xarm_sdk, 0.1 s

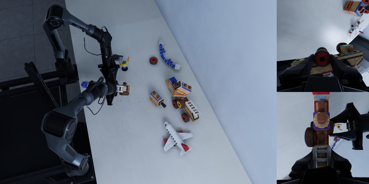R 244 18 169, 41 50 -76, 27 73 63, 31. L 232 107 137, -6 -67 -74, 56 -64 53, 51. Camera 180 -662 1129, 15 54 -83, 97 -26 0
right.set_servo_cartesian([244.4, 18.2, 169.2, 140.5, 9.5, 151.6])
right.set_gripper_position(267)
left.set_servo_cartesian([231.9, 106.6, 136.8, 144.3, 24.7, 24.7])
left.set_gripper_position(435)

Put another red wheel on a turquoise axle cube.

right.set_servo_cartesian([244.6, 19.3, 169.0, 141.9, 9.7, 152.0])
right.set_gripper_position(156)
left.set_servo_cartesian([230.7, 105.7, 137.1, 143.9, 24.9, 24.1])
left.set_gripper_position(587)
